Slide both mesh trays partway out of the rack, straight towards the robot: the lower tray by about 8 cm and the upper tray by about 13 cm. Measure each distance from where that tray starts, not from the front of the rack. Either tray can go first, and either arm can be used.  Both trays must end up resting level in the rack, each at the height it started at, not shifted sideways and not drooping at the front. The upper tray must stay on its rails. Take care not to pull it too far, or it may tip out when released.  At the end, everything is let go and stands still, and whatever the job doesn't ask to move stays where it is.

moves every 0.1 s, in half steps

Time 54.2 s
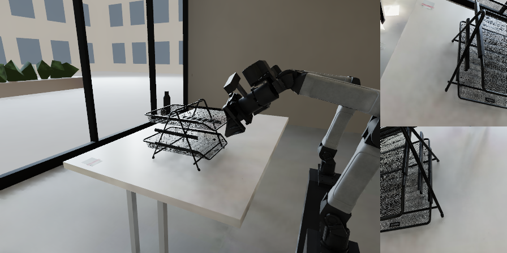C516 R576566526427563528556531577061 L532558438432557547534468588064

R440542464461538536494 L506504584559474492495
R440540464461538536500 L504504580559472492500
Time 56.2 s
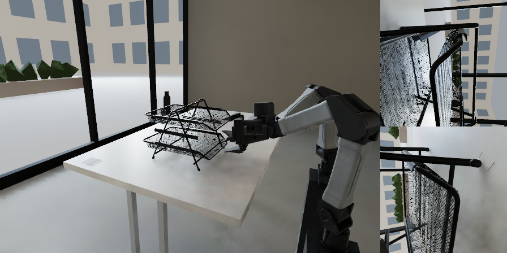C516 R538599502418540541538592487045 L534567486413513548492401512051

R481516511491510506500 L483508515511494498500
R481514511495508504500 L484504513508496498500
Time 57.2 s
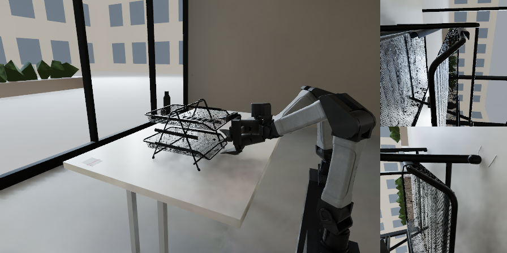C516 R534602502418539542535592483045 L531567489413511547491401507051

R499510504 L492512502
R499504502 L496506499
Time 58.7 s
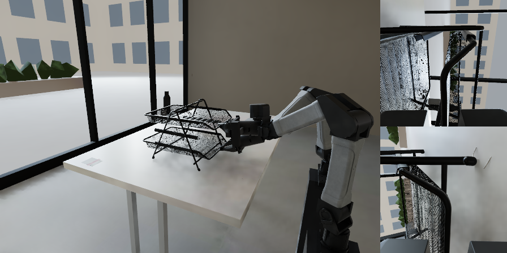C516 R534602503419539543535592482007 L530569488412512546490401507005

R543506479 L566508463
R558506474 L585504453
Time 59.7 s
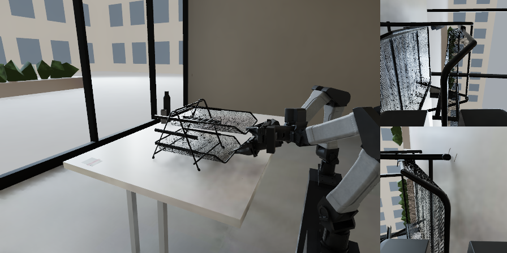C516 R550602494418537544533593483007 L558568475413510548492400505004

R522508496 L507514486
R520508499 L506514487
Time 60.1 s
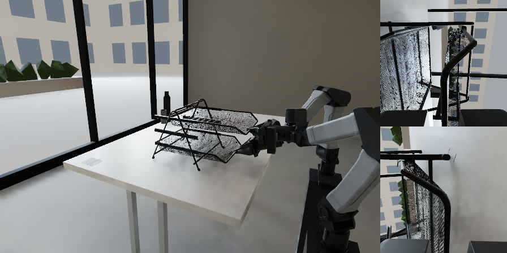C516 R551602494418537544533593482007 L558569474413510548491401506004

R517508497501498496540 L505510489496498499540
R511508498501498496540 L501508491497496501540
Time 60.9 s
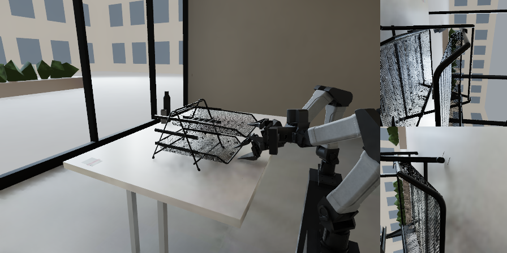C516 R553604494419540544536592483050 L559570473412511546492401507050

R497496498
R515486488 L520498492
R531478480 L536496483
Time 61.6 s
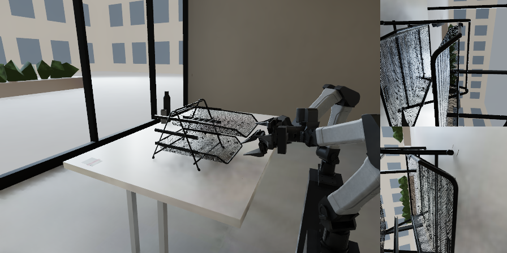C516 R559597489417537542533593483050 L566568470413511549492401508050

R529512500502504494500 L512492482501492498500
R523500501501504496500 L510480482501494498500
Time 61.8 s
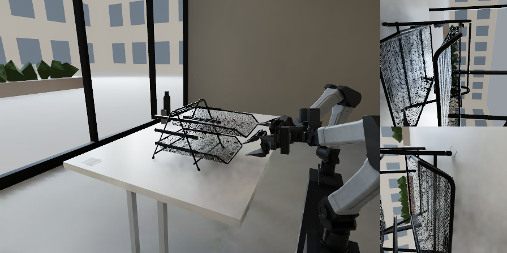C516 R560597488417538542534593484050 L568568469413511548492401509050

R521488502 L509464487504494498500
R515490503 L507464490506496499500
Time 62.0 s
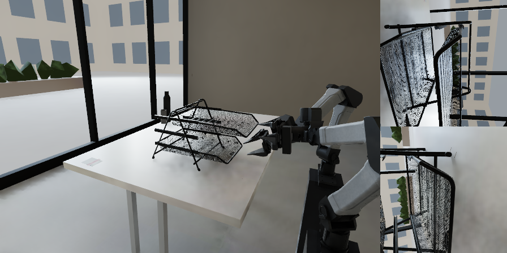C516 R562596488418538542534593484050 L568568468413512548492401511050

R508494503 L503464495507496500500
R502500504 L499474494507496500500
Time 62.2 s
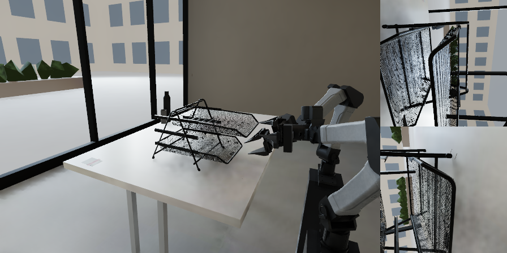C516 R563595488418538543535592484050 L569566468413512547492401510050

L499478497506496499500
R496496502 L498478499506498499500
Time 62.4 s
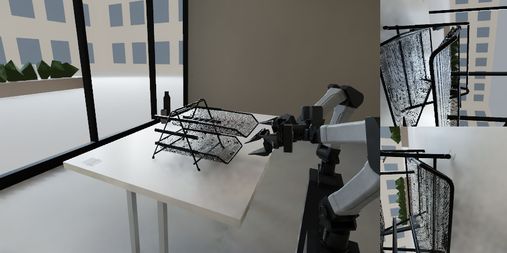C516 R563596488418539543535592484050 L569567467413512547492401511050

R496496502 L500476500508498498500
R496494502 L500476500508498498500
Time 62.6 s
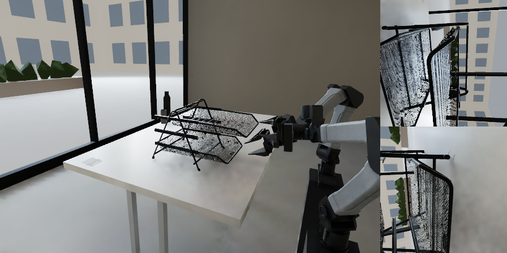C516 R563596488419539543536592484050 L569565468412512547492401510050

R494494501 L500484500506498499500
R496494499 L500492500
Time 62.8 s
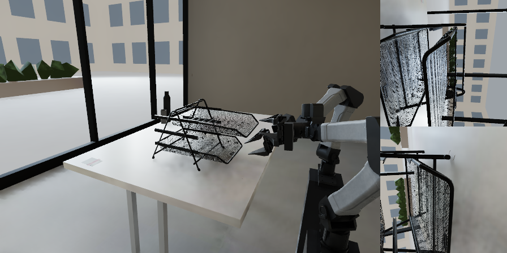C516 R563595488419539543535592483050 L569564468412511546492401508050

R497496501
hold
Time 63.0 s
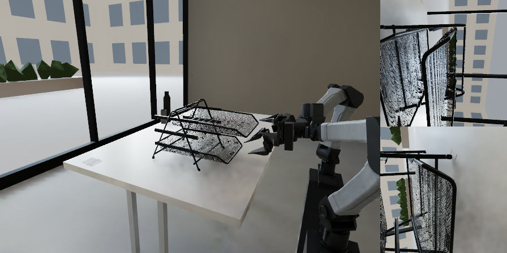C516 R563595488418538543534592483050 L569564467412511546491401507050

hold
hold
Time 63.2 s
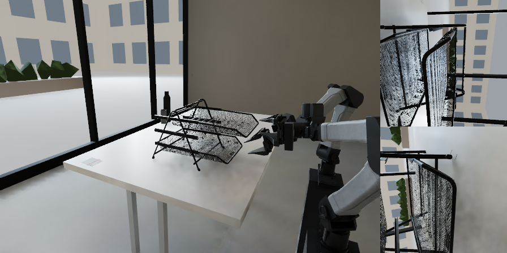C516 R563595488418538543534592483050 L569564467412511546491401508050

hold
hold
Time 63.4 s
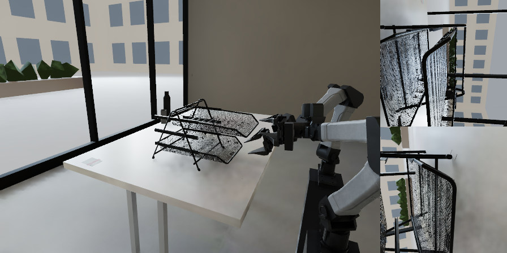C516 R563595488418538543534592483050 L569564467412511546491401508050

hold
hold
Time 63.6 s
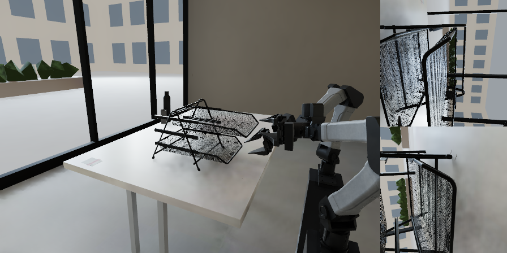C516 R563595488418538543534592483050 L569564467412511546491401508050

hold
hold
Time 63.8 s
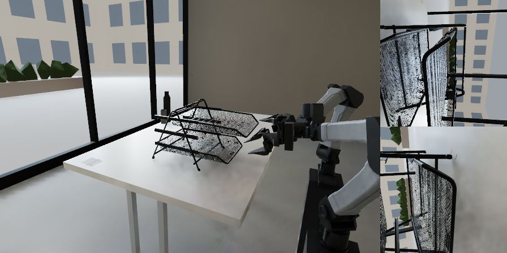C516 R563595488418538543534592483050 L569564467412511546491401508050

hold
hold
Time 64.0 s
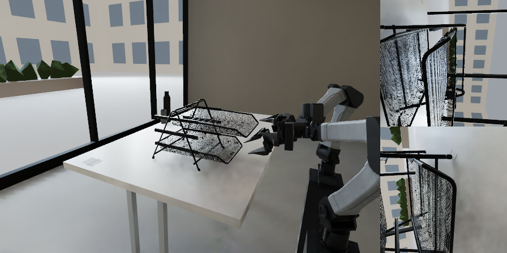C516 R563595488418538543534592483050 L569564467412511546491401508050

hold
hold
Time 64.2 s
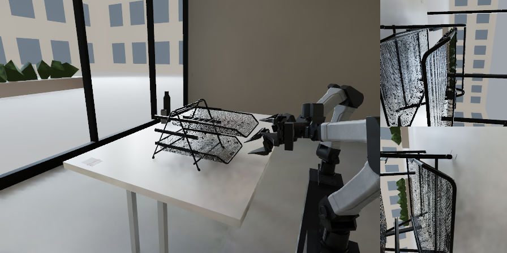C516 R563595488418538543534592483050 L569564467412511546491401508050

done
